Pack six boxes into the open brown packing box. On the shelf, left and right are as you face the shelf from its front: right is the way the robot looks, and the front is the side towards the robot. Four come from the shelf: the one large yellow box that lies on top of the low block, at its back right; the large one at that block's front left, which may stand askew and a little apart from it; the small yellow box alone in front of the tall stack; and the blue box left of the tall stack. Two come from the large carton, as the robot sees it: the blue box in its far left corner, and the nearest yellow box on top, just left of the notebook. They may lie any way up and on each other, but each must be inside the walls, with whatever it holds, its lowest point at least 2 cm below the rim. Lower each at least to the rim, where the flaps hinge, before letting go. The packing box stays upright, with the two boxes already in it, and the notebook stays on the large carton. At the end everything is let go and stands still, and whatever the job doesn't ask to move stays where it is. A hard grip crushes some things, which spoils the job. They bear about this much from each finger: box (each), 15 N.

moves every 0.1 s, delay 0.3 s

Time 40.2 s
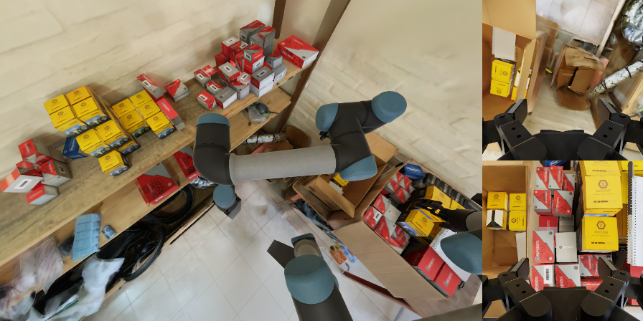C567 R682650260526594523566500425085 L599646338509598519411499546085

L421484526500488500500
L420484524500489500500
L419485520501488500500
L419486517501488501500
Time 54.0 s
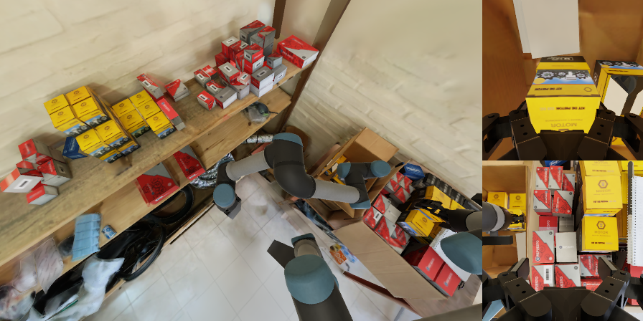C567 R682650260526594523566500425085 L677735323517597516432500574064

L500503501
hold
hold
hold
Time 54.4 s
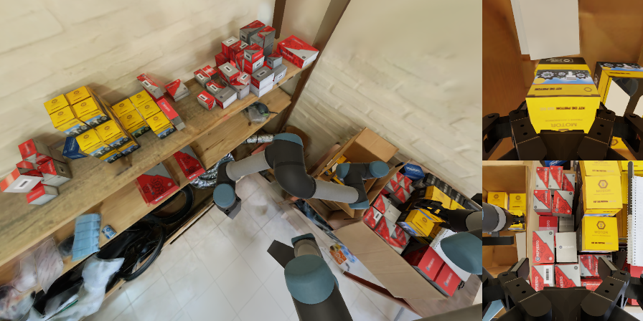C567 R682650260526594523566500425085 L677735323517597516432500574064

hold
L500500500500500499512
L500500500500500499512
L500500500500500500512
hold
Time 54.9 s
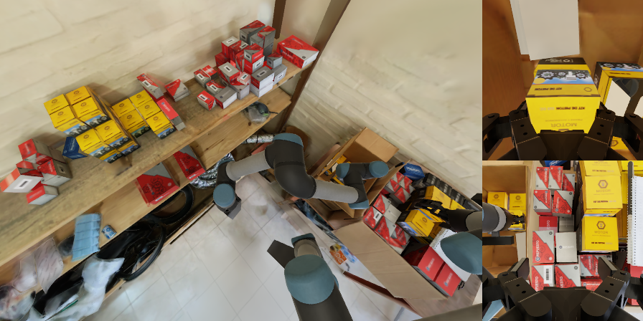C567 R682650260526594523566500425085 L677735323517597516432500573064

hold
hold
hold
hold
